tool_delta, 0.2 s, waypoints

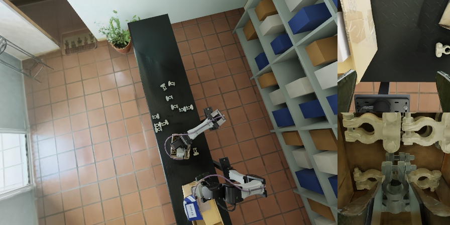R 98 1257 -25, -4 94 -33, -99 -1 11, 28. L 210 1003 -277, -50 85 -14, -24 1 97, 87. Camera 1331, 0 98 18, 100 0 0

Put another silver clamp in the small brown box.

R497501511502499500472 L500500500
